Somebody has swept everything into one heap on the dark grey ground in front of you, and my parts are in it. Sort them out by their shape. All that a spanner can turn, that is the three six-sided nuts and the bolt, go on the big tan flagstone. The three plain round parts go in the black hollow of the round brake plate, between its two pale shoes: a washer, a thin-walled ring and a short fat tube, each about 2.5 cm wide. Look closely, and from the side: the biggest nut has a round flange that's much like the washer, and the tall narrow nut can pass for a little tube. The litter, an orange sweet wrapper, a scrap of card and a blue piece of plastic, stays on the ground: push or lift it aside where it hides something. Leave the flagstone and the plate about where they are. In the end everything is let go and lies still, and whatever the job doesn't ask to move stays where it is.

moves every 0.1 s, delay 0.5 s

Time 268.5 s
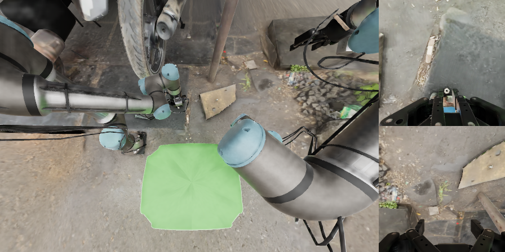C571 R621586371501588548400502499087 L477678350501600500404501471022

L500505500
L499504500
L499503500
L500503500
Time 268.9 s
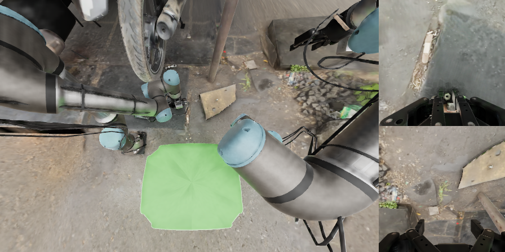C571 R621586371501588548400502499087 L477684350501600500404501471022

hold
hold
hold
hold
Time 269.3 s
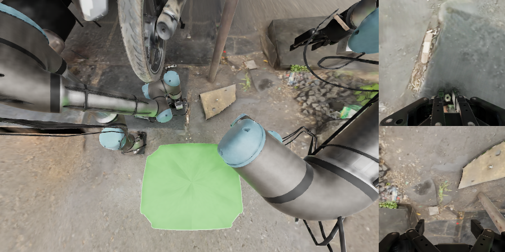C571 R621586371501588548400502499087 L477686350501600500404501471022

hold
hold
hold
L500500500
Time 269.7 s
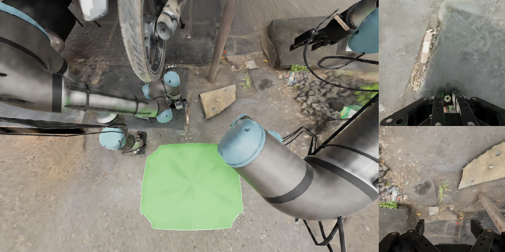C571 R621586371501588548400502499087 L477686350500600500404500471022

L500501500
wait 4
L500499500
hold
hold
hold
L499498500500500500478
L500499500500499500478
L500499500500499500478
hold
L500500500500500500485
L500500501500501500486
L500493501500501500486
L500486501500501500486
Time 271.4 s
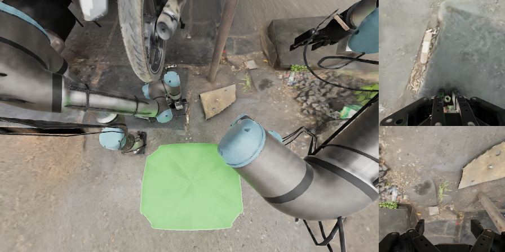C571 R621586371501588548400502499087 L477686350500600500404500471015

L500471500
L500458500
L500456500
L500458500
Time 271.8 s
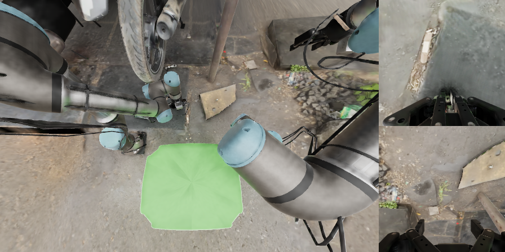C571 R621586371501588548400502499087 L477686350500600500404500470014

L500470500
L500481500
L500490500
L500495500
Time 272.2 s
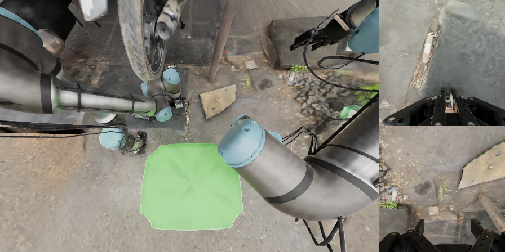C571 R621586371501588548400502499087 L477679350500600500404500471014

hold
hold
hold
L500502500
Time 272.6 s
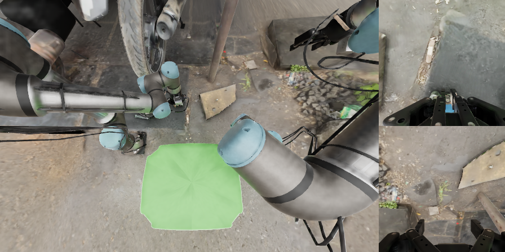C571 R621586371501588548400502499087 L477672350500600500404500471014

L500502500
L500502500
L499502500
L499502500
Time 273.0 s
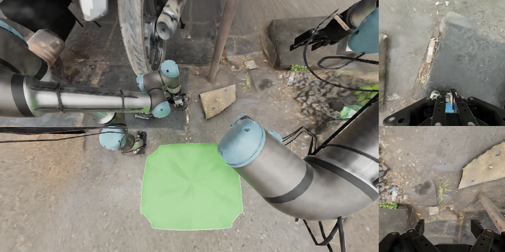C571 R621586371501588548400502499087 L477671350500600500404500471014

hold
hold
hold
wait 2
L510499501500504500490
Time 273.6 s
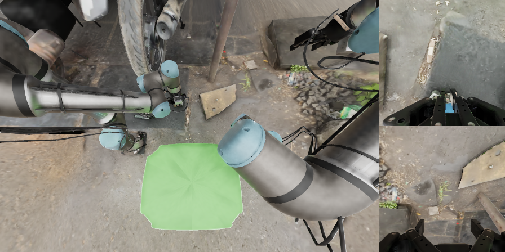C571 R621586371501588548400502499087 L477671350500600500404500471014

L520499503500507500490
L545499506500517500490
L567499510500526500490
L588500513500534500490
L602500515500539500490
L611500516500542500490
L615500516500544500490
L615501516500542500490
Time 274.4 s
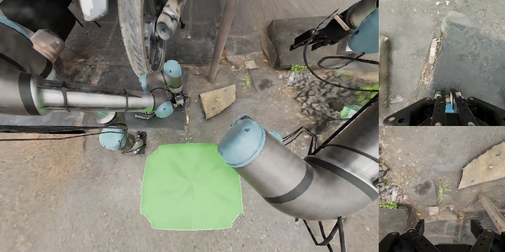C571 R621586371501588548400502499087 L483671351500600500402500479014

L613502515500540500490
L597510513500531500490
L582517511500522500490
L556525507500513500490
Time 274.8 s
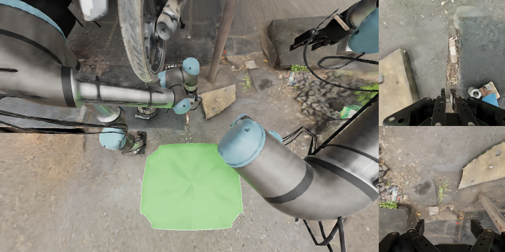C571 R621586371501588548400502499087 L508671355500600500401500512014

L536530504500507500490
L520527502500504500490
L511522501
L506514500
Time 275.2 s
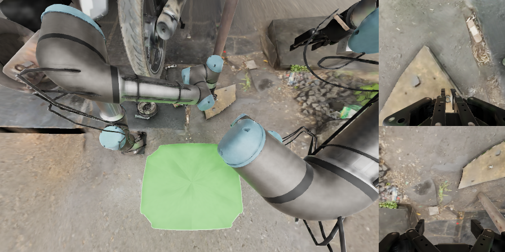C571 R621586371501588548400502499087 L533672359500600500409500541014

L504508499
L503504499500500499514
L502503499500500500512
L501501499500500500512
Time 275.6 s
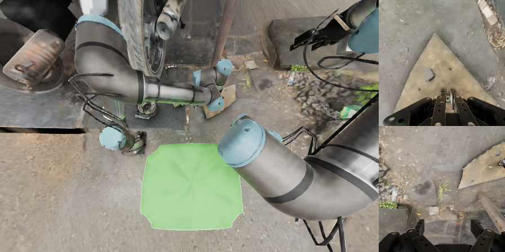C571 R621586371501588548400502499087 L541679360499600500411500547014

L500501499500500500512
L500500500500500500512
hold
hold
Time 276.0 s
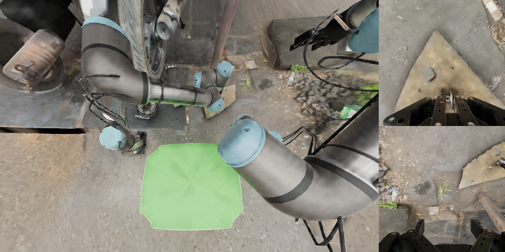C571 R621586371501588548400502499087 L542681360500600500412500547014

hold
L499489500
L499479500
L492468501
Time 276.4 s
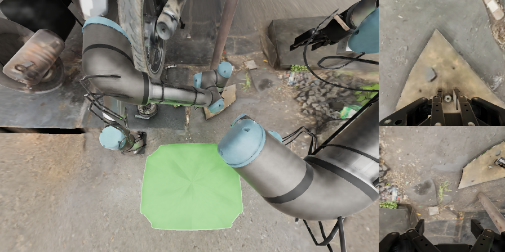C571 R621586371501588548400502499087 L542681360500600500412500547026

L486458503
L465464507500510499490
L447471511500520499490
L422483515500534500490
L405492517500544500490
L393498519500551500493
L385501520500554500500
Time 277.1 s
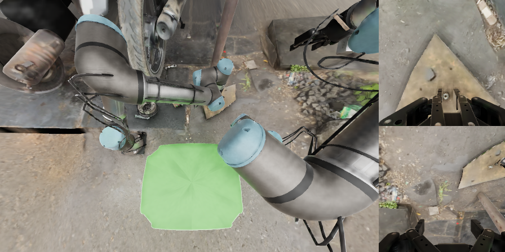C571 R621586371501588548400502499087 L540674360500600500412500548026

L391503519500548499500
L399503518500541499500
L423502513500528499500
L444502510500518500500
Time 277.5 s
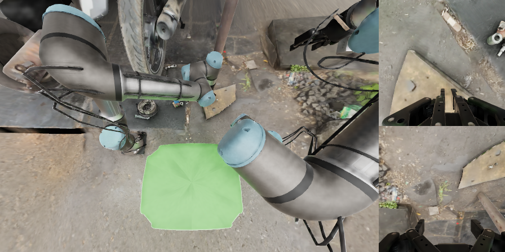C571 R621586371501588548400502499087 L521670364500600500429500571015

L466501505500510500500
L481500503500505500500
L490499502
L496499501
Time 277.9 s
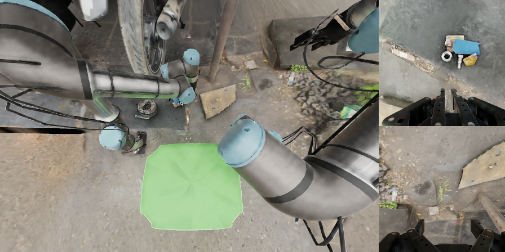C571 R621586371501588548400502499087 L495671368500600500461500592015

L498499501
hold
hold
hold
